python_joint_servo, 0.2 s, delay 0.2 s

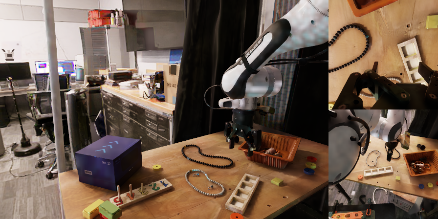R joints -19 7 -8 -127 4 132 -108, 476 -236 103, -2 3 -100, -98 22 2, 76. Camera 128 478 466, 70 -67 -25, -69 -72 -3
arm.servo_j([-0.328, 0.123, -0.147, -2.225, 0.075, 2.310, -1.890])
arm.gripper.move(0.076)

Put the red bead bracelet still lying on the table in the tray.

arm.servo_j([-0.249, 0.030, -0.087, -2.348, 0.022, 2.371, -1.724])
